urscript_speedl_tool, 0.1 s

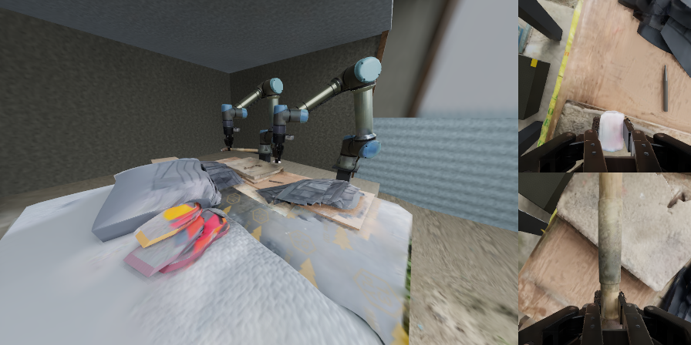R -234 234 1176, 0 100 0, -20 0 -98, 22. L 119 256 917, -1 100 0, -48 -1 -88, 31. Camera 358, 0 35 94, 100 -1 0

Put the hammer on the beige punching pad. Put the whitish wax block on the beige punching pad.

speedl(in_tool([0.083, -0.028, 0.005, 0.01, 0.01, 1.20]), a=5) # right
rq_move(255) # right
speedl(in_tool([-0.176, 0.028, 0.090, 0.03, 0.02, 0.95]), a=5) # left
rq_move(255) # left
